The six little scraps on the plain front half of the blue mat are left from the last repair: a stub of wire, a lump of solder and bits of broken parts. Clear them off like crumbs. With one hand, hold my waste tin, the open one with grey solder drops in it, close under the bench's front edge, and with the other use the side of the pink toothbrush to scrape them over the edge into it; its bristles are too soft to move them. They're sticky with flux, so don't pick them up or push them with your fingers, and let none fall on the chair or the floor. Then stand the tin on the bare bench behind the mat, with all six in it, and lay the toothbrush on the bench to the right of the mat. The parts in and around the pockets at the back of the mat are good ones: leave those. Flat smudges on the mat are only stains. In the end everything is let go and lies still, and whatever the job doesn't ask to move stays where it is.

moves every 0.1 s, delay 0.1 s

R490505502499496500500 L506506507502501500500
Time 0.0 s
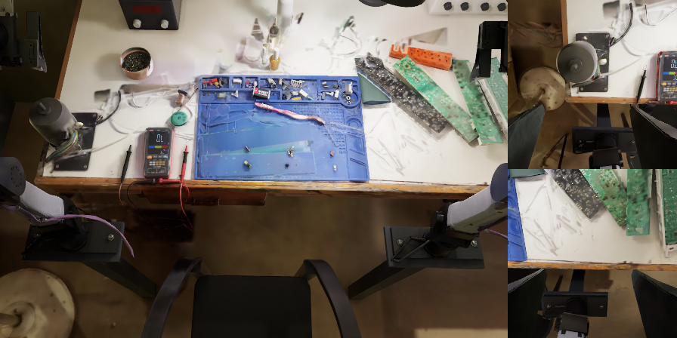C566 R621680382498590544600502501087 L384675386500588548600500501087

R480511504499493499500 L511512513503503499500
R470517506499489499494 L518518518505504499493
R464517506499488498494 L522517519507504498493
R467513503500489498500 L522514515507503498495
R467511503501489498500 L521514515507503498494
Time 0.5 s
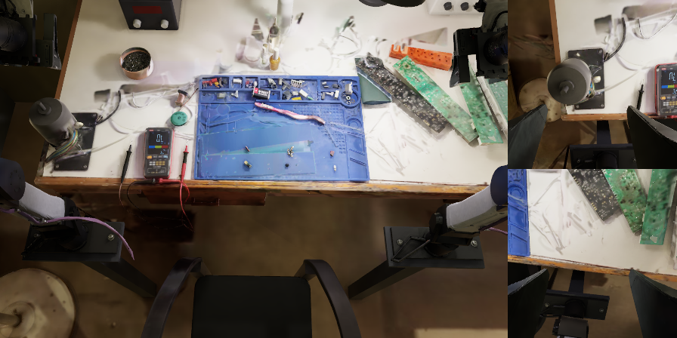C566 R611687385492592539599502514082 L389683394503586552600500495081

R466512504501489498500 L522514518508503498494
R463514504501488498500 L524517519508503497500
R475508503501493499500 L517510510505502498500
R476510503500493499491 L517509510505502498494
R472513506500492499491 L519509517507502498494
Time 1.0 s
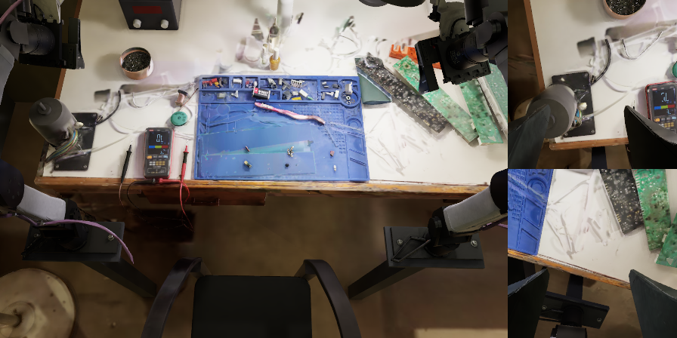C566 R597694386488592536595500532078 L397692403508581558599498489072

R463520507499488498495 L523516520507504498500
R462523507497488498500 L523520520506504497494
R462523507497488498500 L523522522506504497494
R462522508498487498500 L524525522505504497500
R473516506499490498500 L517519513502502498500
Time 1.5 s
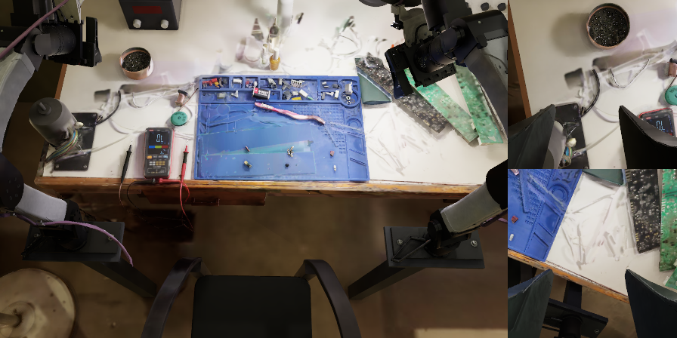C566 R585700388486593533590498544073 L406700413514572568598497482064

R500500500500500500500 L500500500500500500500
R500500500500500500500 L500500500500500500500
R499494505504499501500 L501497502
R498493505504499501500 L502495504
R499494502 L501496502
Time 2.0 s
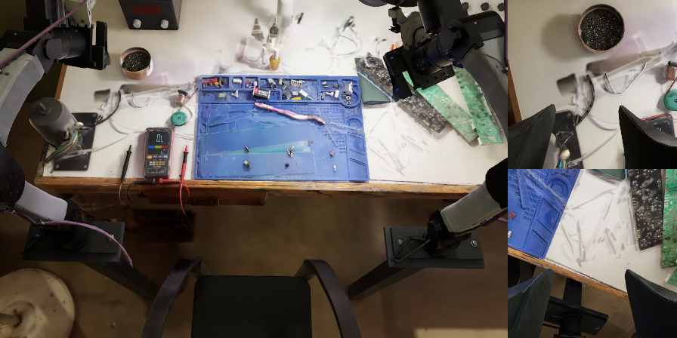C566 R586702387486594530590499544073 L407703413515574566598497481064

R499494502 L500496502
R491500501502495501492 L505502508503501499500
R483507499501491501492 L511507514505502499500
R473517497499487500489 L518516519505504499493
R466523494497484500493 L524524521504505498493
R470522495497485500500 L521522517503504498500
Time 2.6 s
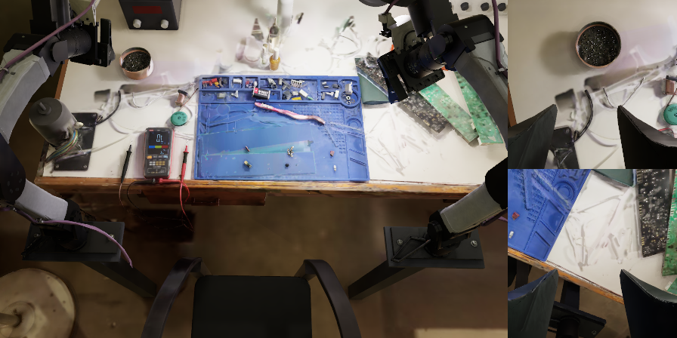C566 R581705387484594529586498551061 L411705419517568571598497479059

R469524494496485500492 L522523517503504498495
R466525494496484501492 L524522521505505498495
R465525494496483501500 L525523521505505498500
R463525497495483501500 L525527519503505498494
R461523500496483501500 L525527520504505498494
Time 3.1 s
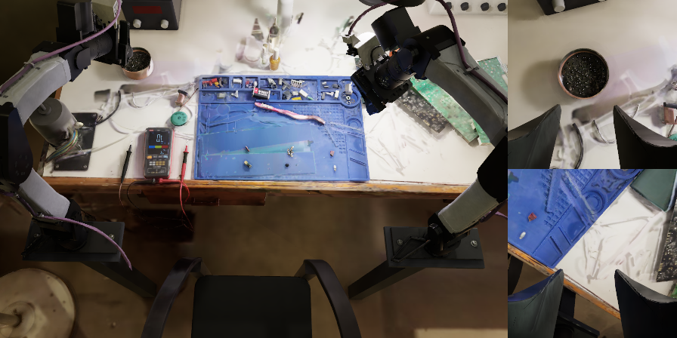C566 R569715385481596522575500567052 L419714428522562576596498473052

R459521503497484501500 L525526520504505497500
R457515507499484502495 L521528514502505498500
R454509513501485503495 L518529510501504498500
R453504517502485503500 L516527508501504498500
R452505517502485503500 L514525505500503498500
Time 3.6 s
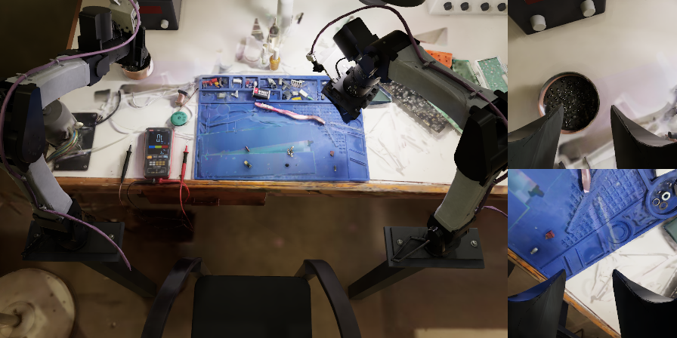C566 R556725386481597512561502579047 L425725437526556579595499469047

R452506517501485503500 L511523502499503498500
R454507515501485503500 L509519501499503498500
R455508515500485503500 L508512500499502498500
R455509515500485502500 L508507499
R456509516500486502500 L508503499
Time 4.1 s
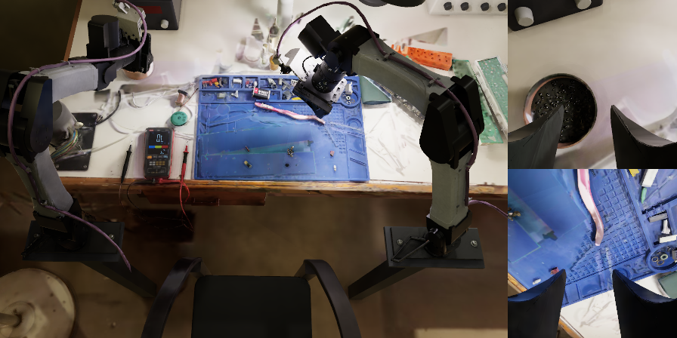C566 R541731393480598508547502588047 L427732438527556578595499468047

R468505510500490502500 L508502499
R473506509500491502500 L507502498
R476505509500493501500 L507502498
R475507510500493501500 L507502499
R478509507499493500500 L507501499
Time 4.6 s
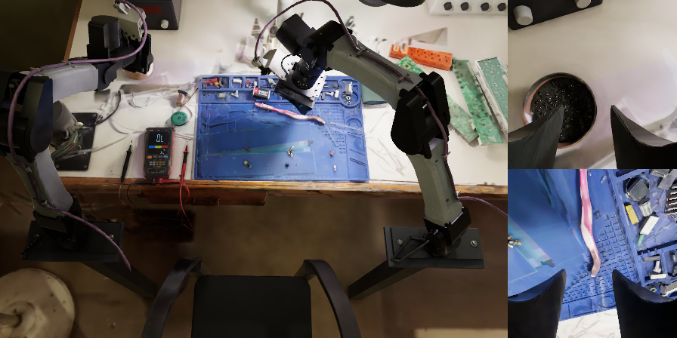C566 R531736398482598504537503593047 L427732438527556578595498468047

R481507505500494501500 L508501499
R484505505501495501500 L507501499
R487504503501496500500 L507501499
R488504502500497500500 L507501499
R490506502500497499500 L507501499
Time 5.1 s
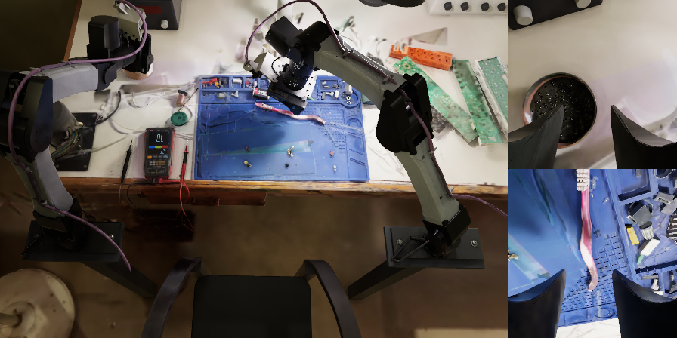C566 R528740399485599501534504594047 L427732438527556578595498468047

R490507503 L507501499
R491505503 L507501499
R491502502 L505502499
R491499503502498500500 L503502500
R491499503
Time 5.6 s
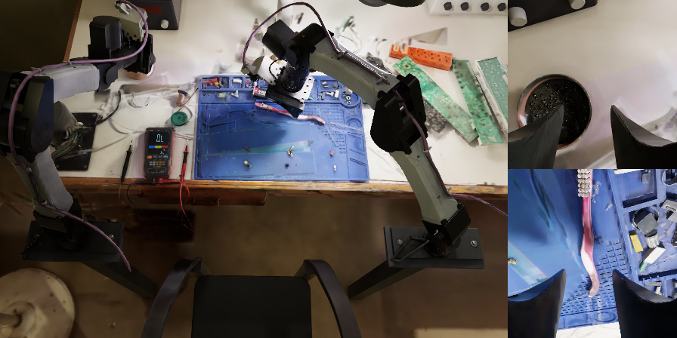C566 R527742399486599500533505594047 L428732438529556578594497467047

R492499502
R493499502
R493498502
R493498502
R493499502
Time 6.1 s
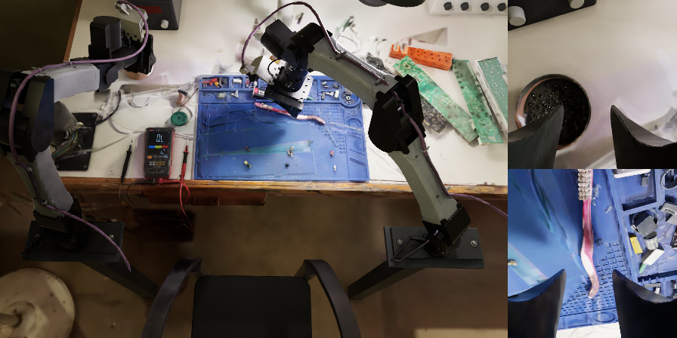C566 R527742400487599500533505594047 L428733438529556578594497467047

R493499502
R493499501
R493499502
R494499501
R493499502
R494499501
R493499501
R493499501
R493499501
R493499502
R494499501
R493499501
R494499501
R494499501
R494499501
R493499501
R494499501
R494506501501498499500 L501504501
R495512500500498497500 L501509503
R495517500500497496500 L502514503
R495518500500497495500 L501517502
R494510501501498497500 L501512501
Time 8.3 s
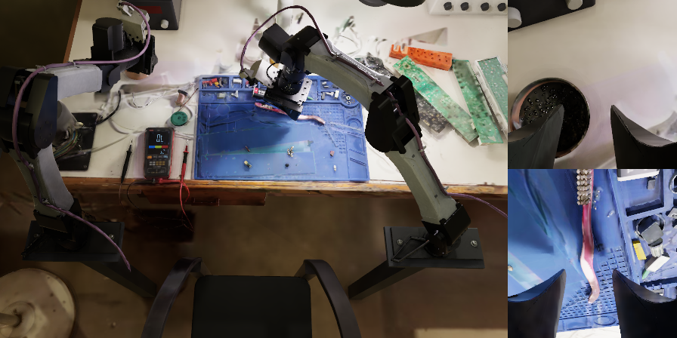C566 R528747399491600497532506594047 L429736439530555578594497466047

R494503502 L500511500
R493498503 L500510501
R493497503 L500511501
R493497503 L499510499
R493497502 L500509499
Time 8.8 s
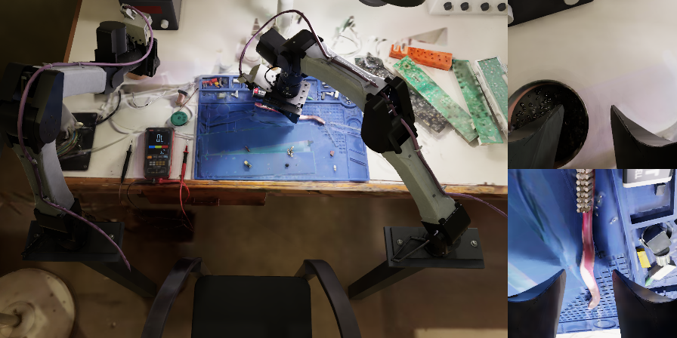C566 R528749399493600497532505595047 L430739440530555578594497466047

R493498502 L500509500
R493498502 L500511500
R493498502 L499510499
R493498502 L499506499
R493498502 L499506498
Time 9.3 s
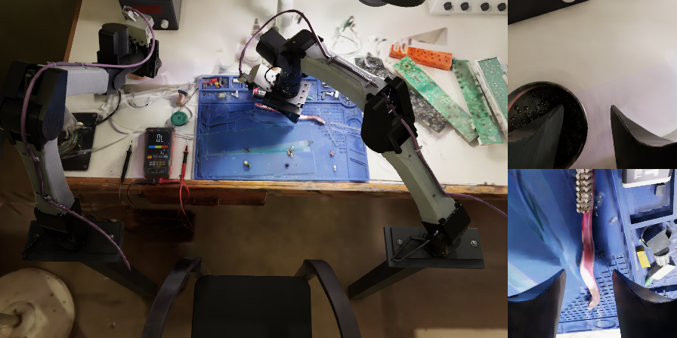C566 R528749399493600497532505595047 L430741441530554578594497466047

R493498502 L499506498
R493498502 L498506498
R493498502 L498505498
R495498501 L498505498
R497500500 L498505498
L498505498
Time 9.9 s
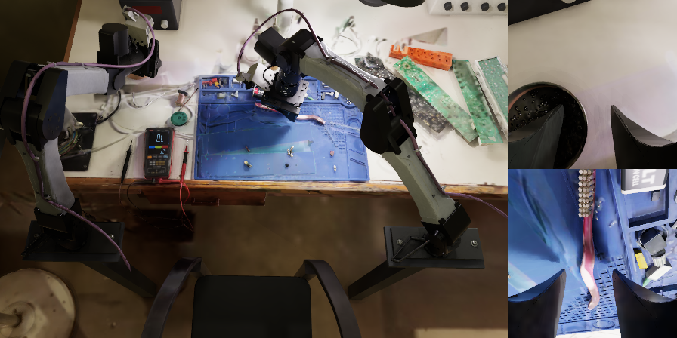C566 R526748399492600499531504595047 L430741441530554578594497466047

L498505498
L498505498
L498505498
L498505498
L499505498
L499505498
L499505498
L498505498
L499505498
L499505498
L499505498
L499505498
L499505498
L499504498
L499504498
L499504498
L499504498
R500502500 L499504498
R500504499499500499500 L499504498
R500505499499500498493 L499504498499500501494
R500506499499500498493 L499504498499500501494
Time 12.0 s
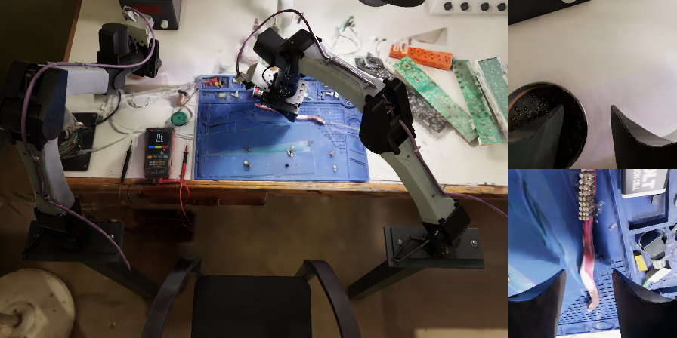C566 R526748400492600499531504595045 L430741441530554579594497466046

R501504499500500498493 L499504498499500501492
L501504497499501500494
L501504497
L502504497
L503504497
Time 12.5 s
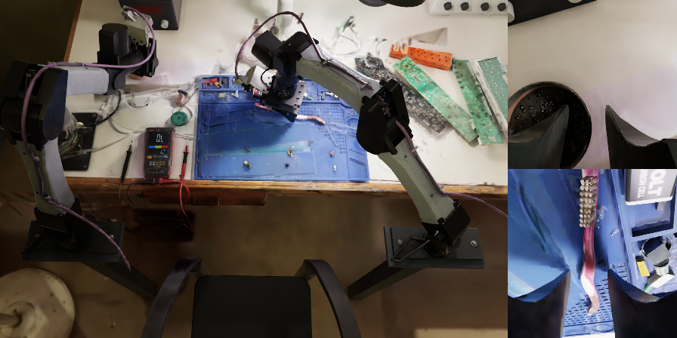C566 R526750399494600498531503595037 L429741441528554579595498468037

L503504497
R501499499499500500463 L503504497498502500463
R501499499499500500463 L503504497498502500463
R500499500500500501484 L504504496498503499484
R499499501500500501488 L502504496498502500495
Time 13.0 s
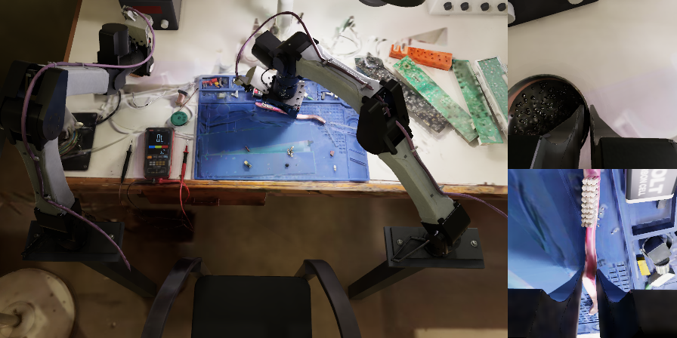C566 R526750399495600498531503595014 L429741442528554580595498468006

R500499500500500501488 L503504496498502500494
R500499500500500501488 L502504496498502500494
L502504496
L502504496
L502504496
L502504496
L503504497
L503503497
L503502498
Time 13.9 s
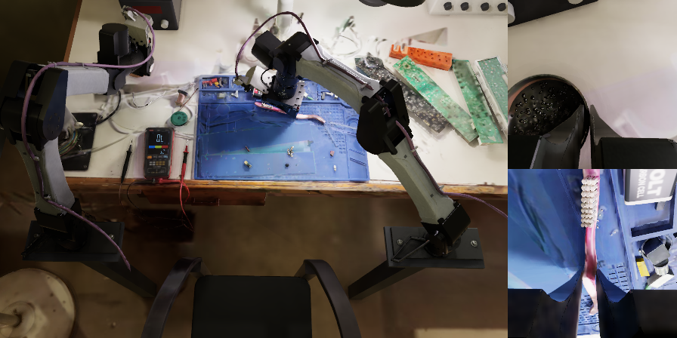C566 R526750399494600499531503595014 L429741442528554579595498468006

L503502498
L502502498
L503502498
R502494499 L503491497
R503489497500500502490 L502480497
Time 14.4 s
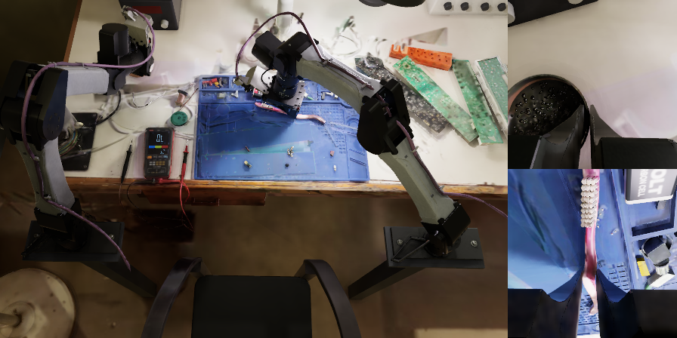C566 R526750399494600499531503595014 L429741442528554579595498468006

R504482496501499503490 L506467492
R503475496501499505490 L510454490502503499494
R500474500502499506490 L512451495506503498494
R500474500503498506490 L519448493509503497494
R503477499503498506490 L525444489511503496494
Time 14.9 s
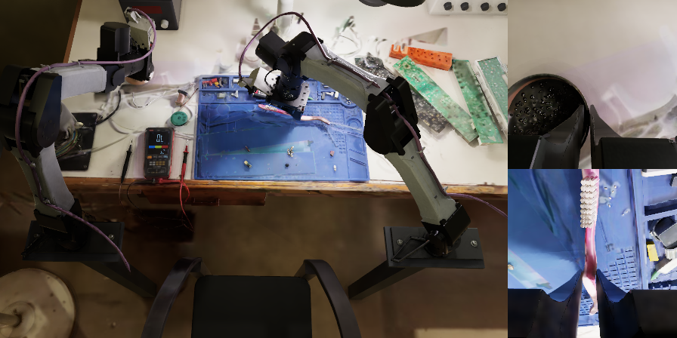C566 R529746396494600498529504596014 L431740434529564571594497465006

R507479498502497505490 L530440482512503496494
R505481500502498505490 L521441493514501496494
R507484501502498504490 L520442495514499496494
R511488501502497504490 L520447492513498497494
R514490499501497503490 L526449485513499497494
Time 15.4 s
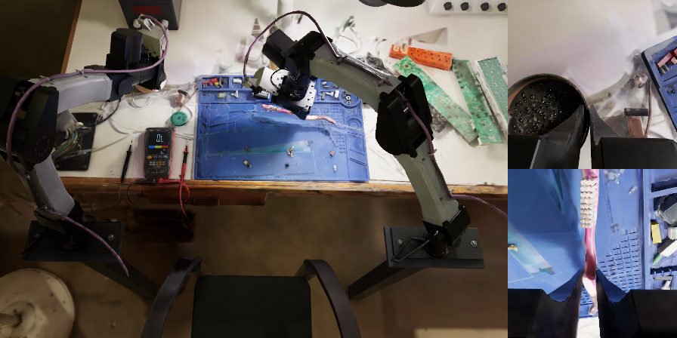C566 R532744394493600498526504597014 L441736423534565568591495459006

R510489501501497503490 L520449494514499496494
R509488502502497503490 L519451495514498496494
R509489501502497504490 L521454493513498496494
R513489499501496503490 L528456486513499495494
R509489501501497503490 L522455494513499494494
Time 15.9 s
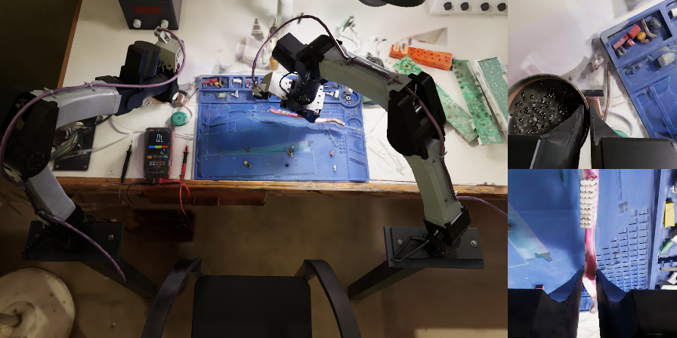C566 R539744392494600497521504598014 L453735411537565566589497454006

R509490502502497503490 L521456494512498494494
R510491501502497503490 L524456493512498494494
R513491499502496503490 L531456486512499494494
R509490502502497503490 L523456493512498493494
R509490501502497503490 L522456494512497493494
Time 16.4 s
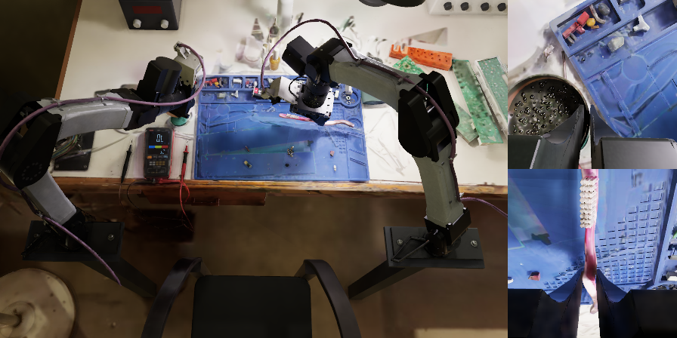C566 R544744390494600496517504598014 L464735401540565564586498449006

R511491501502497503490 L524456493512497493494
R514491499501496503490 L531456487512498493494
R509491502502497503490 L524456494511498492494
R508491502502497503490 L523456495511497491494
R509492500502497503490 L526456494511497491494
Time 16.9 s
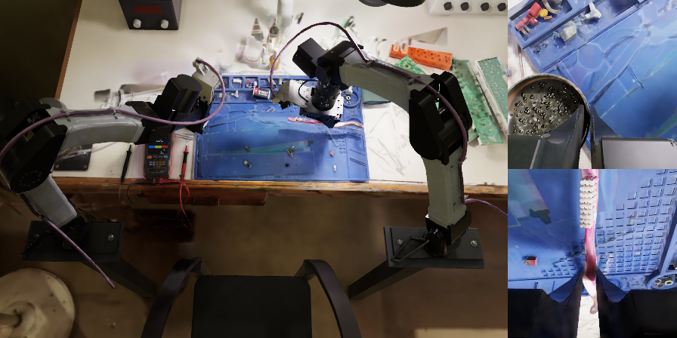C566 R549744388495600496512504599014 L472735392542565563584499446006

R514493499501497502490 L533457487511498491494
R510492502502498503490 L527457494510498491494
R509492503502497503490 L528457496510497491494
R510492501502496503490 L532457496510497491494
R513493499501496502490 L541456490510498490494
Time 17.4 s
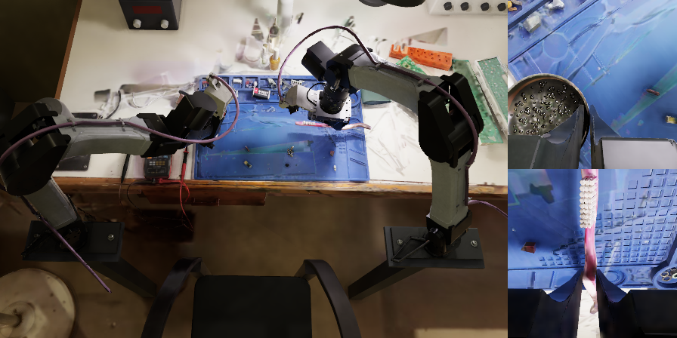C566 R554744386496600496509505599014 L480736382543565562582501442006

R509493501502497502490 L535456497509497489494
R509493502502497503490 L534457498509497489494
R511494501502497502490 L536458496509497489494
R514493500501496502490 L543458489509498489494
R509493502502497502490 L536458495508497489494
